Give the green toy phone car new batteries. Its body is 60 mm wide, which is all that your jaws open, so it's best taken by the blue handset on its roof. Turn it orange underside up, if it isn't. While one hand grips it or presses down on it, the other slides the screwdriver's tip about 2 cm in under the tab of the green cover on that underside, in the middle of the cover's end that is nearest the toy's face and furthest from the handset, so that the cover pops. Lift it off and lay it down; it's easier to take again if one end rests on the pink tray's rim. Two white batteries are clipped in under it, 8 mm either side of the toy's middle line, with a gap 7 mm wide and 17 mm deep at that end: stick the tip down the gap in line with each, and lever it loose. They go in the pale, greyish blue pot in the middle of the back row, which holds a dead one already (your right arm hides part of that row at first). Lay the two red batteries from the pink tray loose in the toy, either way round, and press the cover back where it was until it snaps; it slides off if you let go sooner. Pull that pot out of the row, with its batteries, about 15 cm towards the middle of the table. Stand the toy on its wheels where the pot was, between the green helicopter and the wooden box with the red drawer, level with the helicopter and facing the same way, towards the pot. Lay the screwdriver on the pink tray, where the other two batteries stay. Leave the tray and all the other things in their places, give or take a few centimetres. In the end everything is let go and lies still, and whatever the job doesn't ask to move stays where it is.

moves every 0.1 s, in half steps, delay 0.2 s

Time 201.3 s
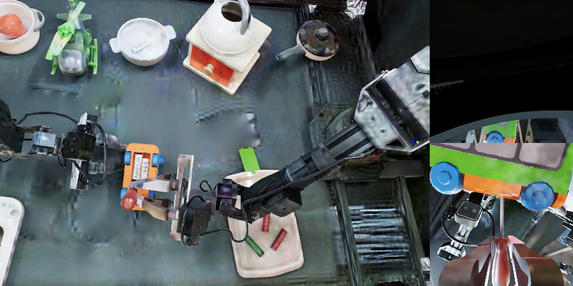C568 R489648282401509510496551414015 L488675305591542502505484599022

R499510508
R500510506
R500510506
R502510506
R500508506
R500508506
R500508506
R500508506
R500506506
R500508506
R500508506
R500508502508502497490
R500510498516502495490
R498512496522504496490
R498510496522504496490
R498510496522504498490
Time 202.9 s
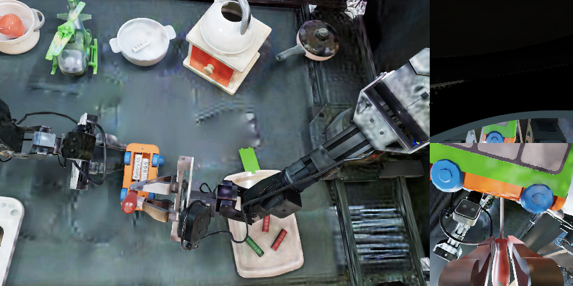C568 R489648281401509511496557418015 L488675305591542502505484599022

R498510498524502498490
R498512496524502498490
R498512496524502496490
R498512496524502496490
R498512498524504496490
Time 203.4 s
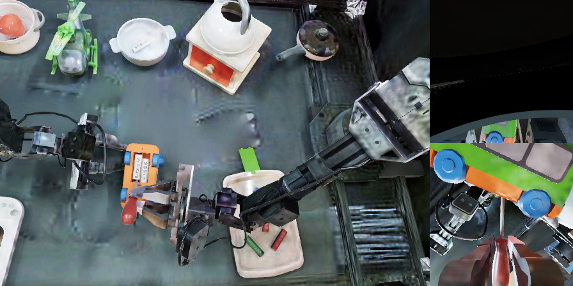C568 R489650279401508512497572431015 L488675305591542502505484599022

R496512500524504498490
R496514500524504498490
R496512500522504498490
R496510496522502498490
R496504494520502500490
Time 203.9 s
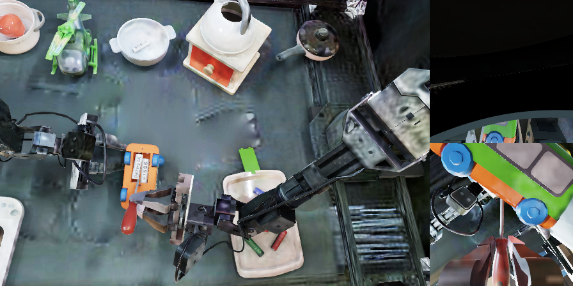C568 R489653278401507515498584445015 L488675305591542502505484599022

R497502492520500500490
R497498490520500500490
R497496484522500502490
R496488480518500503490
R496484476512500503490
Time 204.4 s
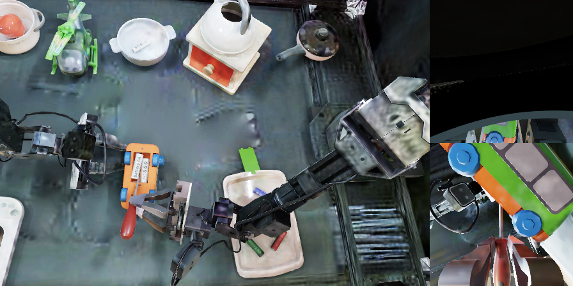C568 R489656279402507517500593463015 L488675305591542502505484599022

R496476472506498504490
R496472468
R495466458494496506490
R496460448487496507490
R496450450475496508490
